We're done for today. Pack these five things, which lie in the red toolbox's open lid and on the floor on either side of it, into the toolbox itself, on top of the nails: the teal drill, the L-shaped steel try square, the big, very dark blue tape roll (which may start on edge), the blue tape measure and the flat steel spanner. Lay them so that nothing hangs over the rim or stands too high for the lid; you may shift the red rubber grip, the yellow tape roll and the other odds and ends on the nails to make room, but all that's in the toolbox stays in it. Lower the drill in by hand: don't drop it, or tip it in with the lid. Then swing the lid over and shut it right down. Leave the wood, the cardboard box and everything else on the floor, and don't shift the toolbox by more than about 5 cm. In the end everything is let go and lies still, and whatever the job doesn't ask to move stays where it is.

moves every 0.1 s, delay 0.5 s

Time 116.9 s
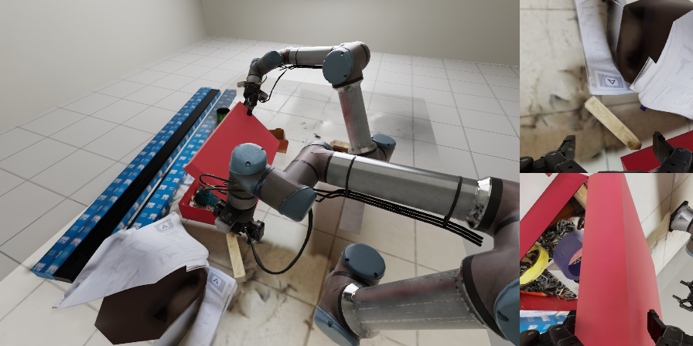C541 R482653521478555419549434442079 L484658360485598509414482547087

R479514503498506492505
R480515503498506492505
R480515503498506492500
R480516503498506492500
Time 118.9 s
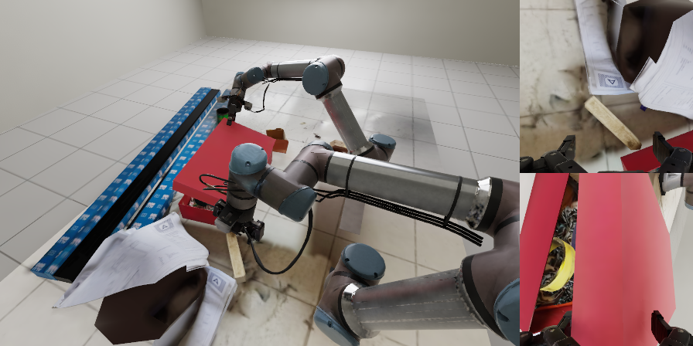C541 R461671526478554419510419443087 L484658360485598509414482547087

R493524503498505493500
R495520501498504494500
R497514503498503496500
R499508505499502497500
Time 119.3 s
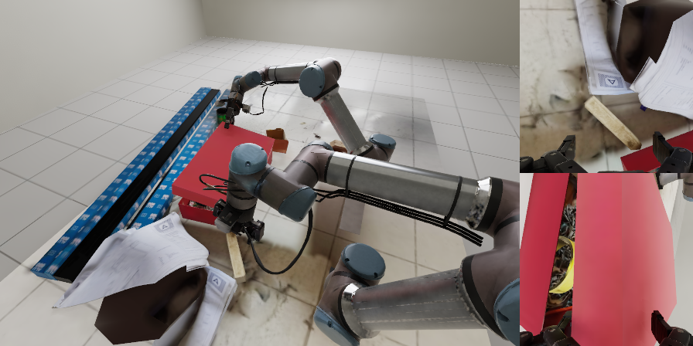C541 R458676527478555419502417444087 L484658360485598509414482547087

R501504507
R502502510
R503501512
R503501513
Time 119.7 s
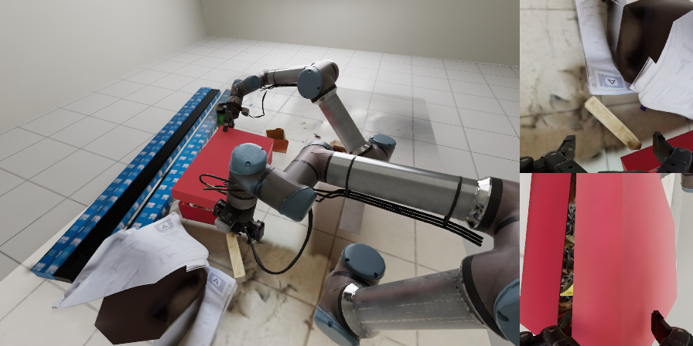C541 R457681527478555419496417445087 L484658360485598509414482547087

R503500514
R503499514
R503499513
R503499512
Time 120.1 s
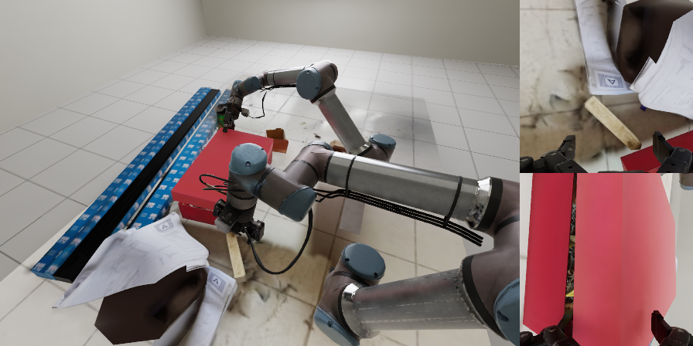C541 R457683528478554419493416446087 L484658360485598509414482547087

R504495514
R504492515
R505489517
R505489517
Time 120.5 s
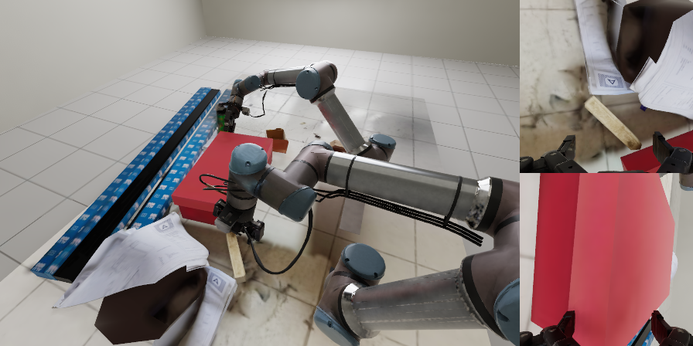C541 R458683532478555419493416446087 L484658360485598509414482547087

R504491513
R502495509
R501497505
R501499503
